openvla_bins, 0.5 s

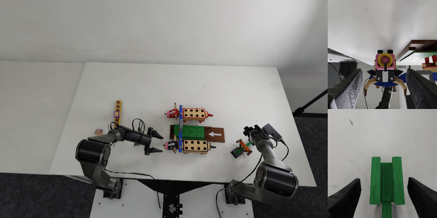R 488 163 962, 37 22 90, 55 74 -40, 69. L -19 188 948, 83 33 44, 9 -87 48, 64. Camera 996, -1 -48 -88

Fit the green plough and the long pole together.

128 128 127 128 128 128 179 128 128 128 128 128 128 164
